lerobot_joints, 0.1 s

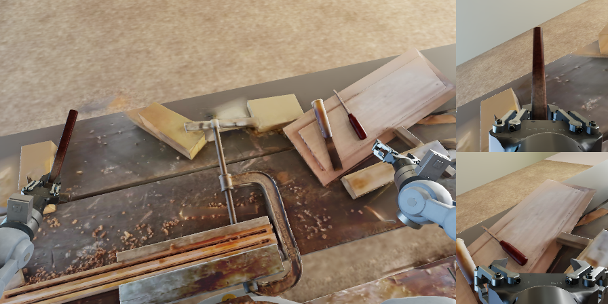R joints -5 -14 -63 118 113 18 36, 407 -587 176, 70 -42 -57, -60 -79 -15, 99. L joints 14 -10 44 -99 -63 9 -11, 587 418 136, 84 -7 -54, -30 -89 -34, 24. Camera 107 1 965, 45 -12 -88, -25 -97 0
{"right_j1.pos": -4.7, "right_j2.pos": -14.3, "right_j3.pos": -63.3, "right_j4.pos": 118.0, "right_j5.pos": 113.1, "right_j6.pos": 18.0, "right_j7.pos": 35.7, "right_grip.pos": 96, "left_j1.pos": 14.5, "left_j2.pos": -9.8, "left_j3.pos": 44.3, "left_j4.pos": -98.7, "left_j5.pos": -62.6, "left_j6.pos": 8.9, "left_j7.pos": -11.3, "left_grip.pos": 24}

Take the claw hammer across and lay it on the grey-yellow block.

{"right_j1.pos": -4.3, "right_j2.pos": -10.2, "right_j3.pos": -63.1, "right_j4.pos": 114.6, "right_j5.pos": 114.8, "right_j6.pos": 21.1, "right_j7.pos": 44.6, "right_grip.pos": 97, "left_j1.pos": 15.0, "left_j2.pos": -11.4, "left_j3.pos": 38.9, "left_j4.pos": -92.9, "left_j5.pos": -69.1, "left_j6.pos": 13.6, "left_j7.pos": -7.6, "left_grip.pos": 0}
